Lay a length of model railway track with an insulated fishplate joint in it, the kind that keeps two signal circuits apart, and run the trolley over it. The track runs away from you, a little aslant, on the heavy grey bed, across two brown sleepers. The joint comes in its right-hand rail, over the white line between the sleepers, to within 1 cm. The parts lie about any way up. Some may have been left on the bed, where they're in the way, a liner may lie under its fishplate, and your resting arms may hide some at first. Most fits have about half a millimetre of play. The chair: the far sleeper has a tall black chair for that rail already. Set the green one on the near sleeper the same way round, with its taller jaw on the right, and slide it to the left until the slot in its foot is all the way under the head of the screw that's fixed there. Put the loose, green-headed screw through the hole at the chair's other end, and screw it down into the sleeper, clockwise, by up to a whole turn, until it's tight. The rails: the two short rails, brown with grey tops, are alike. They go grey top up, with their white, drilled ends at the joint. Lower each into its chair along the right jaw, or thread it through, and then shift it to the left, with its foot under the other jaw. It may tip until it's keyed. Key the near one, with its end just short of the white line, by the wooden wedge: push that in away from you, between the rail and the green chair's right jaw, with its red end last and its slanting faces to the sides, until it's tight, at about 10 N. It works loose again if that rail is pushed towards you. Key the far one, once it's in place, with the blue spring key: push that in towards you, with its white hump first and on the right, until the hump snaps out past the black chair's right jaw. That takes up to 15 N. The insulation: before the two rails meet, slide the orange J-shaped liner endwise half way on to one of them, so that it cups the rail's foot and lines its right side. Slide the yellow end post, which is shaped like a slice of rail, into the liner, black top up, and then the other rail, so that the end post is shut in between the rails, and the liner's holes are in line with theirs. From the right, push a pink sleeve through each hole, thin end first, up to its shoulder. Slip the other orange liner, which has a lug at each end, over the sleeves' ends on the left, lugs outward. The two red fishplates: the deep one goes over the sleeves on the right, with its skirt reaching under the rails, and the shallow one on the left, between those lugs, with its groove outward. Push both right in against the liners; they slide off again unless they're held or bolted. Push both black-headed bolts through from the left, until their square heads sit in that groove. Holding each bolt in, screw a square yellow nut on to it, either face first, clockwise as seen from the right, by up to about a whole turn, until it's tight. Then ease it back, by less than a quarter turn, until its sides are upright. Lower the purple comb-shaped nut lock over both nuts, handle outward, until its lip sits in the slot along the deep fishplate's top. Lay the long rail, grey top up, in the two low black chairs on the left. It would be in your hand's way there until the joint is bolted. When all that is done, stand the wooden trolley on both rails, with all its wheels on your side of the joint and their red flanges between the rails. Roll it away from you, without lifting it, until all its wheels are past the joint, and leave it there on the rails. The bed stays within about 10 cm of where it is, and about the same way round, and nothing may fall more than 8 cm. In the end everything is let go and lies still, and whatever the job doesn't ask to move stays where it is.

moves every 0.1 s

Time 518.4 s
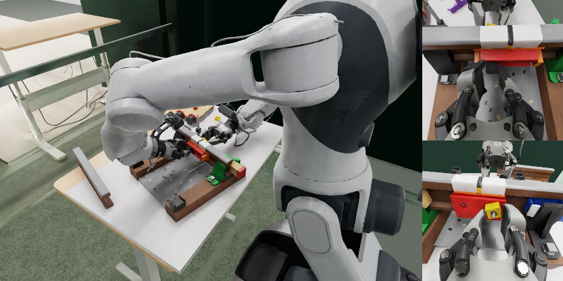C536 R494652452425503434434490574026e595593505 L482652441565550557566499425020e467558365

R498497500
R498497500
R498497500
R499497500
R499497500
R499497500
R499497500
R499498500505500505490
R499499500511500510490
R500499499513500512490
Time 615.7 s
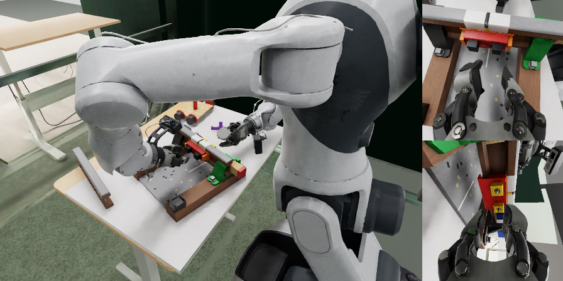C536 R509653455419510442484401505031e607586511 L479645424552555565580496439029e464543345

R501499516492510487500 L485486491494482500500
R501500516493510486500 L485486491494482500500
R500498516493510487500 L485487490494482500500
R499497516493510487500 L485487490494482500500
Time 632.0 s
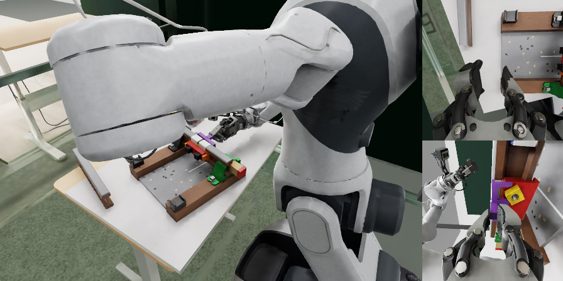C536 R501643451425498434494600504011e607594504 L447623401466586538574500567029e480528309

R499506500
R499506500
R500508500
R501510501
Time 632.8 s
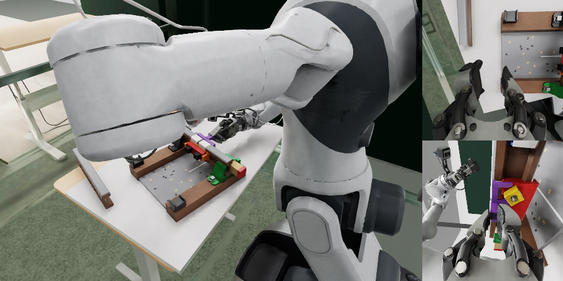C536 R500643451425495434491600503011e607596502 L447623401466586538574500567029e480528309

R501510500
R501510500
R501510500
R501510500
R501510500
R501510500
R501510500
R501510500
R501510500
R501510500
R501507500500501497490
R501504500501501497490
R501501500501501497490
R501498500
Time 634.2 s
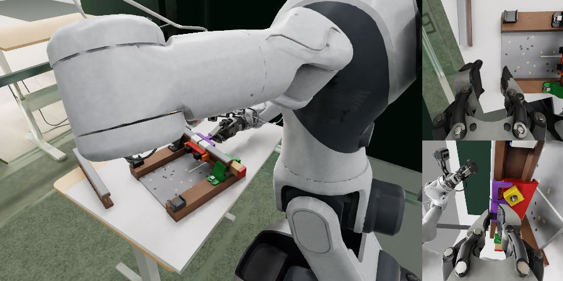C536 R500643451424498435494600504011e608595503 L447623401466586538574500567029e480528309

R502500500
R502502500
R501504501
R499504501
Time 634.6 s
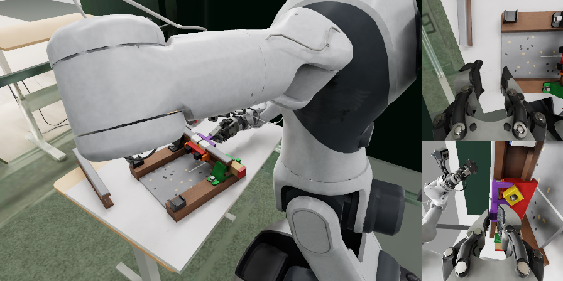C536 R500643451424498435494600504011e608595503 L447623401466586538574500567029e480528309

R499504500
R500505501e503504495
R501505501e503504495
R501505500
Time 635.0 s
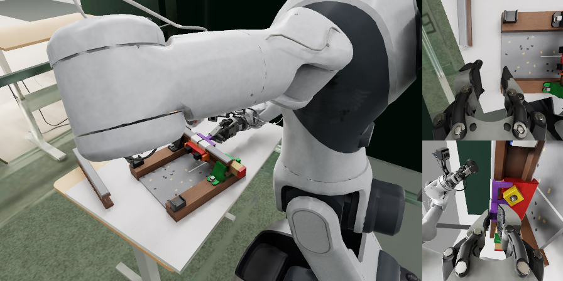C536 R500643451424497435493600503011e609596502 L447623401466586538574500567029e480528309

R501505500
R501505500
R501505500
R501505500
R501505500
R501505500
R501505500
R501505500
R501505500
R501505500
R501505500
R501501500501501498490
R501498501
R500500500
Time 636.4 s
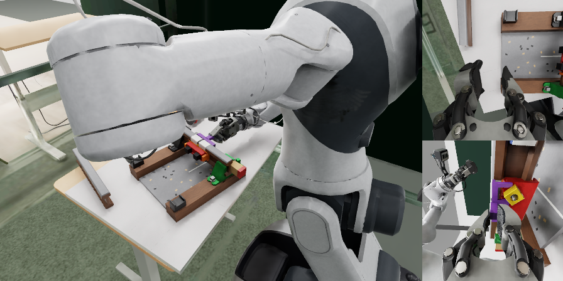C536 R500643450424499435495600504011e609596502 L447623401466586538574500567029e480528309

R500502500
R500504502
R501504502
R501504501
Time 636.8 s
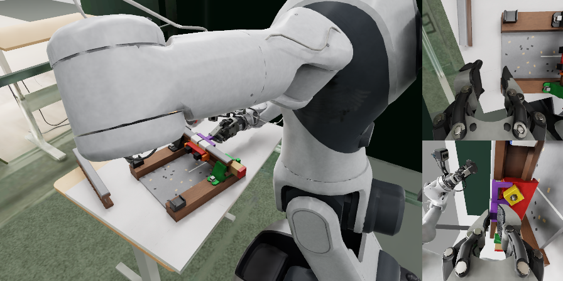C536 R500643451424498435494600504011e609596502 L447623401466586538574500567029e480528309

R500505501
R500505501
R500505501
R500505501
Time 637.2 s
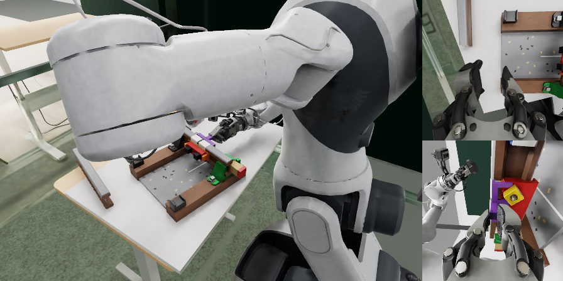C536 R500643451424497435493600504011e609596502 L447623401466586538574500567029e480528309

R500505501
R500505501
R500505501
R500505501
R500505501
R501505501
R501505501
R500505501
R500505501
R501505501
R500501501
R500498501501501498490
R501500502
R501502502
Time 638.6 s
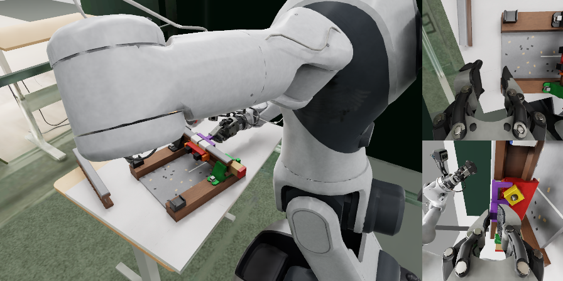C536 R500643451424499436495600505011e610596502 L447623401466586538574500567029e480528309

R500503501
R500504500
R500504500
R501505501
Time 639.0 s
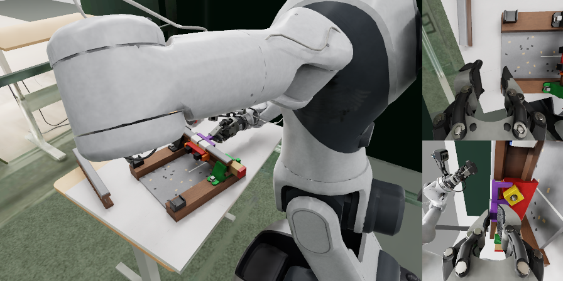C536 R500643451424498436494600504011e609596502 L447623401466586538574500567029e480528309

R501505501
R501505501
R501505501
R501505501
R501505501
R501505501
R501505501
R501505501
R501505501
R501505501
R501505501
R501505501
R501505501
R501501501
R501498501
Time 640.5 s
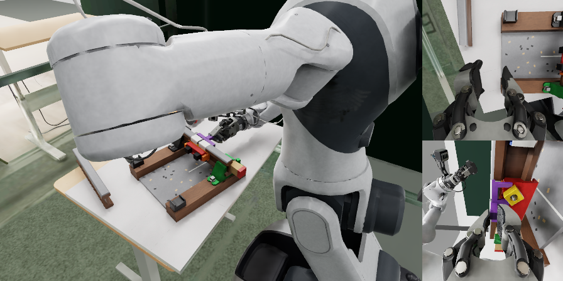C536 R500643451424499436495600505011e609596502 L447623401466586538574500567029e480528309

R501500500
R501502500
R500504502
R499504503
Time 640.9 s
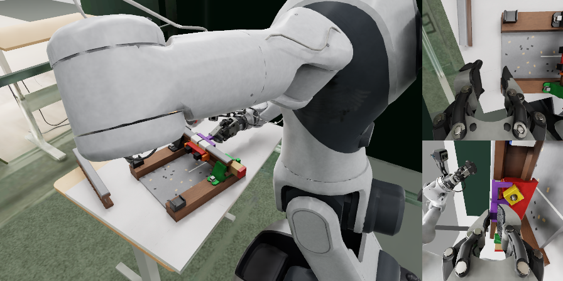C536 R500643451424499436495600505011e610596502 L447623401466586538574500567029e480528309

R500504502
R500505501
R500505501
R500505501
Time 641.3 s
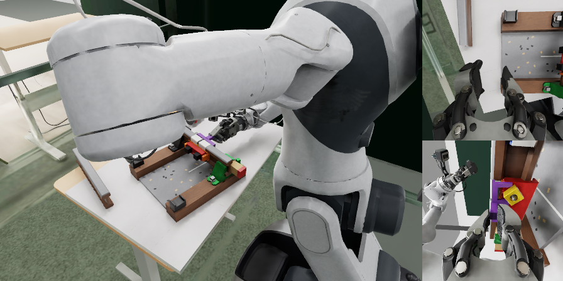C536 R500643451424498436494600504011e609596502 L447623401466586538574500567029e480529308

R500505501
R500505501
R501505501
R501505501
R500505501
R500505501
R501505501
R501505501
R500505501
R500505501
R501505501
R501505501 Le503512495
R500505501 Le507526489
R500505501 Le508530489
R501505501 L501502499e508526491
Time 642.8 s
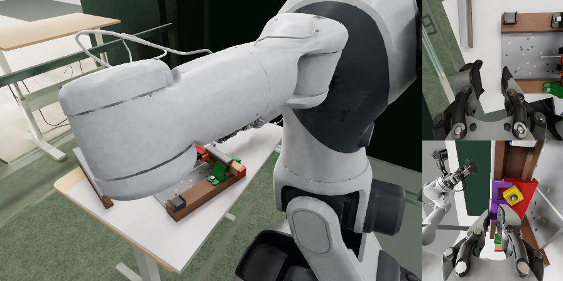C536 R500643451424498436494600504011e609596502 L446622401466586538575500566029e482537305

R501505501 L501503499e507524494
R501505501 L502503499e507524495
R500505501 L502503498e507520495
R500505501 L502503499
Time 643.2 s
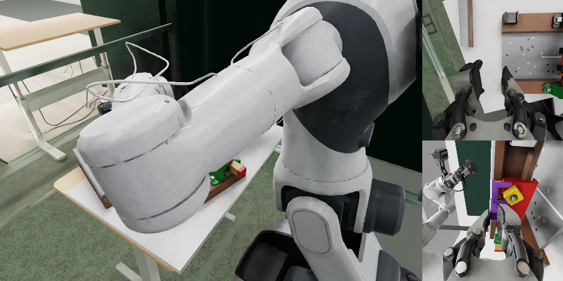C536 R500643451424498436494600504011e609596502 L446622401466586538574500567029e485545303

R501505501 L502503500
R501505501
R501505501
R501505501
R501505501
R501505501
R501505501
R501505501
R501505501
R501505501
R501505501
R501505501
R501501501 L508501507498508500500
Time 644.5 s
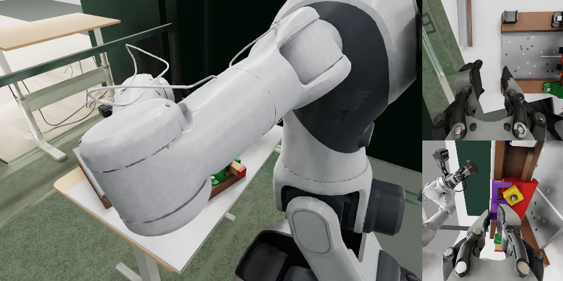C536 R500643451423498436494600504011e609596502 L447623402467586538576500565029e485546303

R501498501 L516503514496516500500
R501494501 L518504517496518500500
R501492502 L518505516496518501500
R500495502 L518505516496518501500
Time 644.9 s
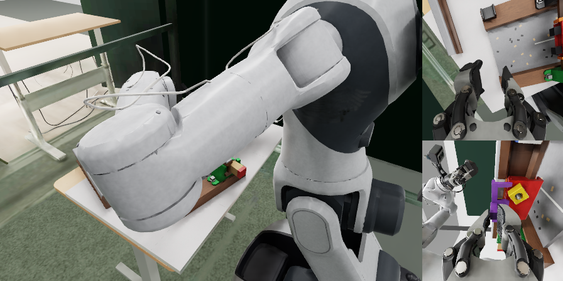C536 R501641450424499435495600505011e611595503 L455625408477589540591505542029e482550307

R500498503 L519505516496518500500
R500500503 L518504516497518500500
R499500503 L518504517497518500500
R499500503 L517504516496518501500
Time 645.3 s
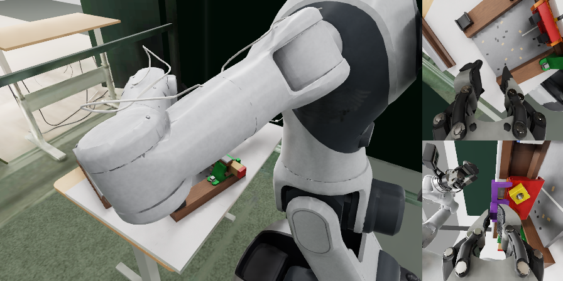C536 R501641450424499435495600505011e611595503 L463627415488591540599506515029e479554312

R500500502 L518504517496519501500
R500500502 L518505517496519500500
R499500503 L518505517496518500500
R499501503 L518504516496518501500
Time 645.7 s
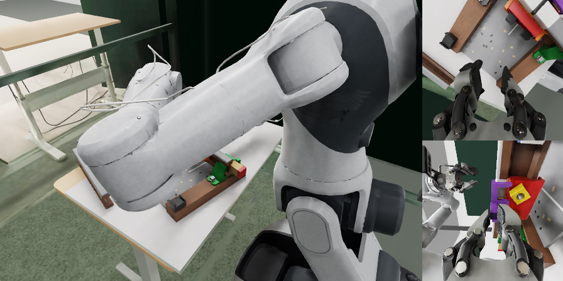C536 R501641450424499435495600505011e611595503 L471629421498593537599507487029e475558321

R500501503 L518504517496519501500
R500500502 L518504517496518501500
L517504517496518501500
L518504516496519500500
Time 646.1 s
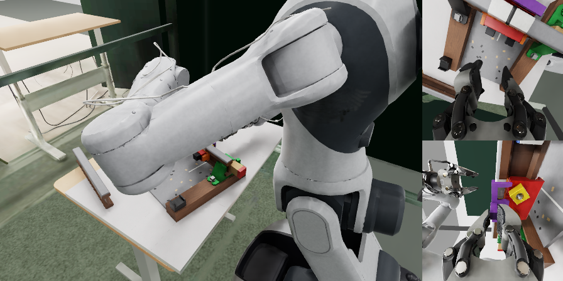C536 R501641450424499435495600505011e611595503 L479631428507595531591506459029e471562331

R499500502 L517504516496518501500
R499500502 L518504517496518501500
L518505517496519501500
L510503510498511500500
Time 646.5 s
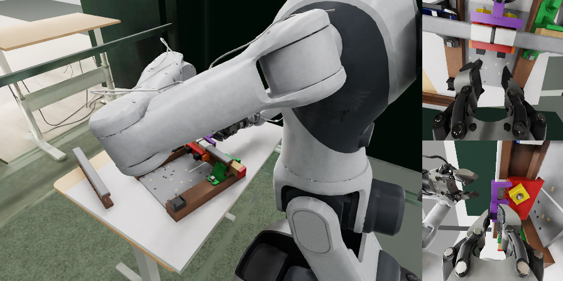C536 R501641450424499435495600505011e611595503 L486632434513596523577505437029e469564343

L509502508498509500500e494493517
L510503509497511501500e494491521
L511502510497511501500
L505501505498506500500
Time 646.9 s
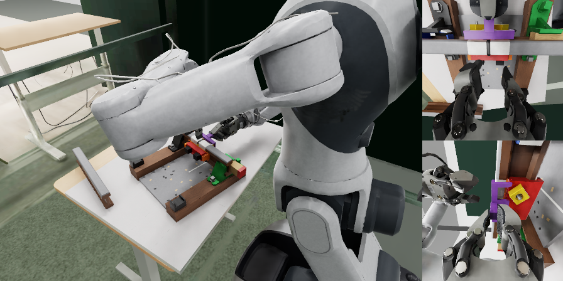C536 R501641450424499436495600505011e611595503 L490633437516597518568502427029e467562350

L504501504499505500500
L504502504499506501500
L506502505499506501500e496489513
L505501504498505501500e495486513
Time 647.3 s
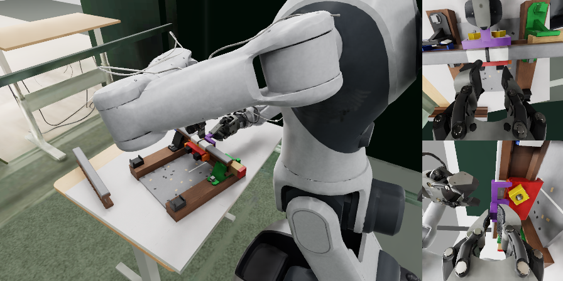C536 R501641451423499436495600505011e611595503 L492634439517597515562502421029e467561354

L503501503498505501500
L503501504499506500500
L503501503499505500500
L501501502
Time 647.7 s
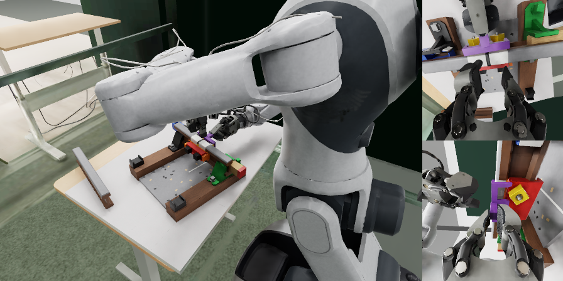C536 R501641451423499436495600505011e611595503 L494634441518598513556501417029e466559358

Le498493503
Le498493501
hold
hold
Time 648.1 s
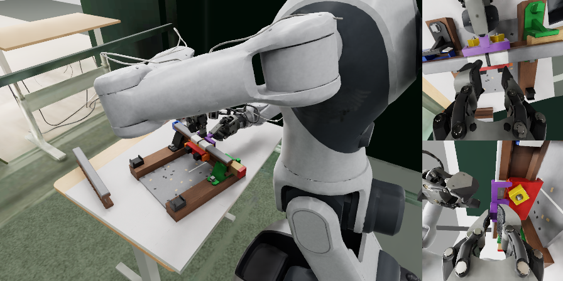C536 R501641451423499436495600505011e611595503 L494634441518598512556500417029e466558359

hold
R500500501499501499490
R499500502497501498490
R499500502496500498490
R499501502497499498490
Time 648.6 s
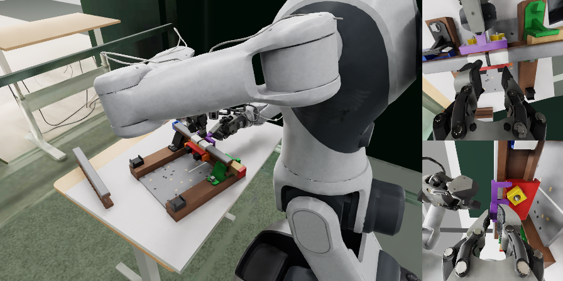C536 R500641452423499437498600501011e611594503 L494634441518598512556500417029e466557359

R496499502
R495498503
R495498503
R494499504
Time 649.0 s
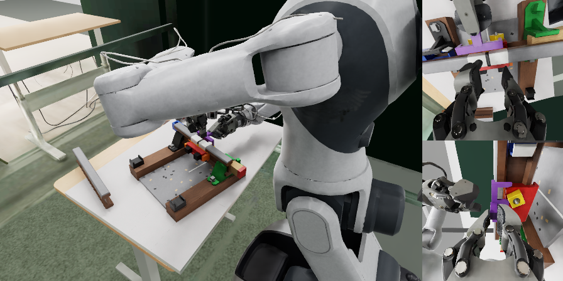C536 R499641454423499436499600500011e609595504 L494634441518598512556500417029e466557359

R494500504
R494500505
R496497502
R498495501
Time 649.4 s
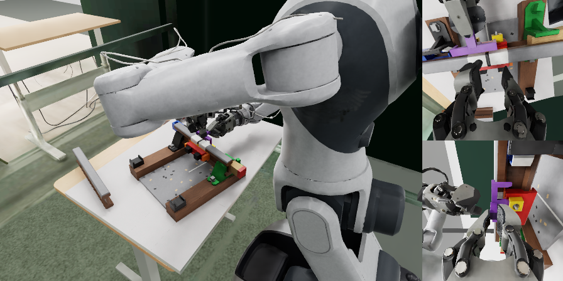C536 R497641455423499436499600500011e608595504 L494634441518598512556500417029e466557359

R502495496
R505498494
R507500492
R506501494
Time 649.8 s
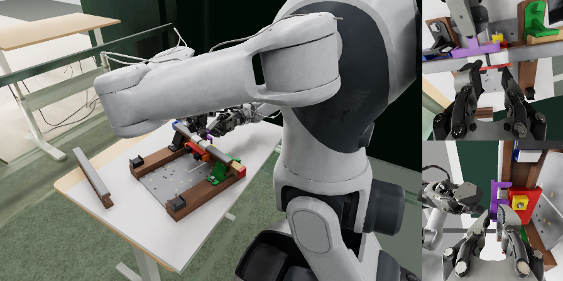C536 R498639454423499436498600500011e609594504 L494634441518598512556500417029e466557359

R505501494
R506501493
R507502492
R507502492
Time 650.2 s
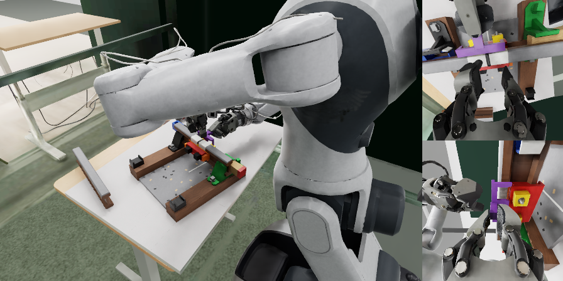C536 R499640452423499436498600500011e610594504 L494634441518598512556500417029e466557359

R505501494
R503501496
R502501498
R502501498
R502501498
R502501498
R502501498
R502501498
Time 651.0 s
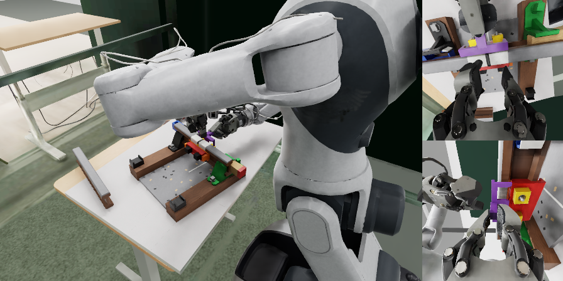C536 R500640452423499436498600500011e611594504 L494634441518598512556500417029e466557359

R502501498
hold
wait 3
R500501499
R499503499
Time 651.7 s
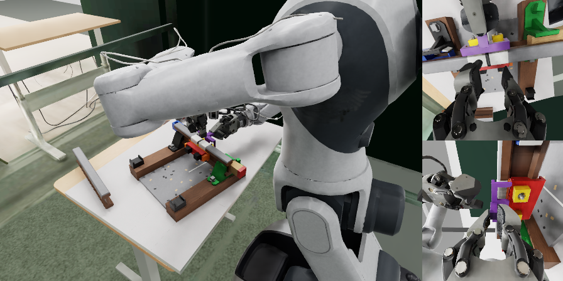C536 R500640451423499436498600500011e611594504 L494634441518598512556500417029e466557359

R499504499
R499504498
R499504498
R500504499
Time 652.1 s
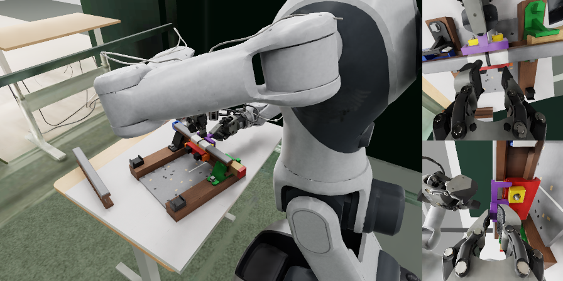C536 R500642451423499436498600500011e610595503 L494634441518598512556500417029e466557359

R500504499
R499505499
R499503498
hold
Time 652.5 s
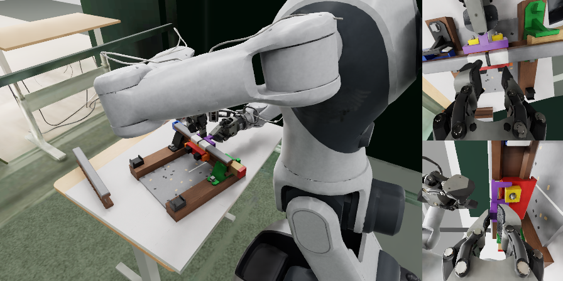C536 R500643451423499436499600500011e610596502 L494634441518598512556500417029e466557359

hold
hold
R498501498
R497503498
R498504499
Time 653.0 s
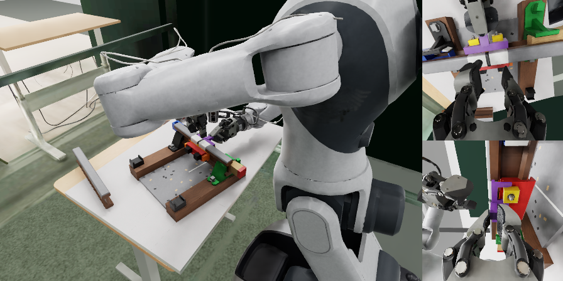C536 R500644451423499436499600500011e609596502 L494634441518598512556500417029e466557359

R499504499
R499504499
R499504499
R499502499
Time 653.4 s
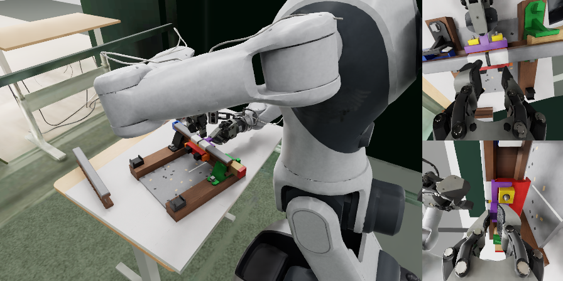C536 R500646451423499436498600500011e608597501 L494634441518598512556500417029e466557359

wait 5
R500500499
R500500499499500501514
R500500499499500501510
R500500499499500500507
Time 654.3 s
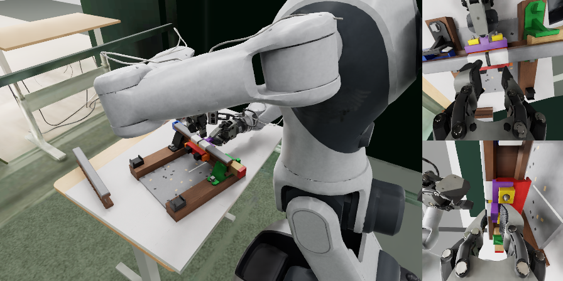C536 R500646450423498436498600500020e608597501 L494634441518598512556500417029e466557358

hold
hold
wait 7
R506500505 L493498493502491500500
R512500510 L485496487503483500500
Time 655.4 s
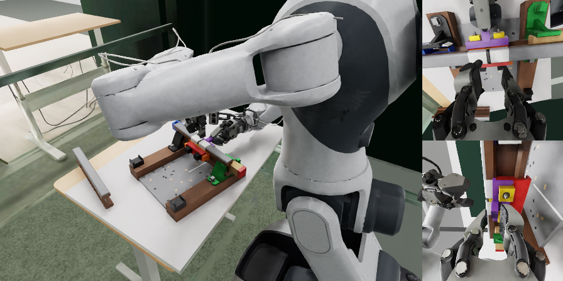C536 R501646451423497436498600499020e610596501 L491634439516597516563502423029e466557355

R520494511501501500528 L481495483504482499500
R526487508501502500528 L483495483504482499500
R523480496501502500517 L485496485503484499500
R517476485501502499500 L489497488503488499500
